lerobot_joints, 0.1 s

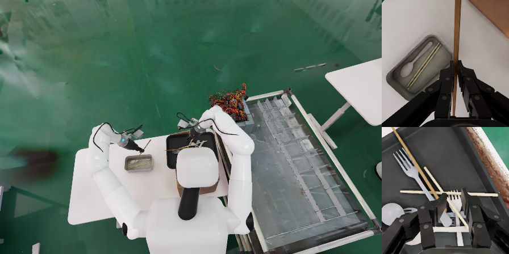R joints 131 -82 -89 43 -74 -83 63, 534 -11 403, 21 31 -93, 89 -45 5, 21. L joints -126 53 121 -32 48 78 -41, 509 311 289, 17 -27 -95, -63 -77 10, 5. Camera -107 -27 1581, 52 0 -85, -3 -100 -2
{"right_j1.pos": 130.8, "right_j2.pos": -81.7, "right_j3.pos": -89.0, "right_j4.pos": 43.5, "right_j5.pos": -73.7, "right_j6.pos": -82.8, "right_j7.pos": 62.7, "right_grip.pos": 22, "left_j1.pos": -126.1, "left_j2.pos": 52.8, "left_j3.pos": 120.9, "left_j4.pos": -31.9, "left_j5.pos": 47.5, "left_j6.pos": 77.7, "left_j7.pos": -40.6, "left_grip.pos": 5}

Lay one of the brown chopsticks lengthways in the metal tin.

{"right_j1.pos": 132.3, "right_j2.pos": -82.0, "right_j3.pos": -93.1, "right_j4.pos": 46.1, "right_j5.pos": -72.6, "right_j6.pos": -81.6, "right_j7.pos": 59.4, "right_grip.pos": 21, "left_j1.pos": -123.5, "left_j2.pos": 53.5, "left_j3.pos": 121.7, "left_j4.pos": -33.0, "left_j5.pos": 49.9, "left_j6.pos": 73.6, "left_j7.pos": -35.7, "left_grip.pos": 0}
